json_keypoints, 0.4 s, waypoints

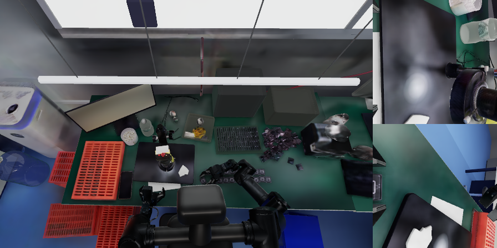R 280 -71 20, -34 78 -52, 92 40 0, 52. L 245 233 84, 79 -10 -61, -14 -99 -1, 107. Camera 33 36 1333, 44 -1 -90, -4 -100 -1
{"right": {"points": [321.4, -165.0, 81.6, 247.3, -85.2, 19.7, 312.9, -56.5, 19.6]}, "left": {"points": [150.2, 245.0, 157.6, 236.0, 169.9, 84.0, 253.1, 295.4, 84.9]}}

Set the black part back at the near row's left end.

{"right": {"points": [322.1, -164.9, 76.1, 248.3, -85.0, 13.8, 314.2, -56.5, 13.8]}}
